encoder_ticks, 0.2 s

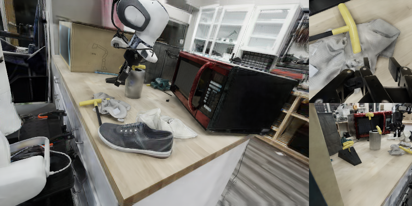R joints 6 1 -21 -131 16 110 3, 420 -44 116, -27 34 -90, 47 86 19, 36. Camera 129 -654 313, 61 70 -38, 79 -59 19
2119,2059,1812,558,2230,3299,2078,36

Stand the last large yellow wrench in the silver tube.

2146,1887,1903,312,1974,3527,2313,36
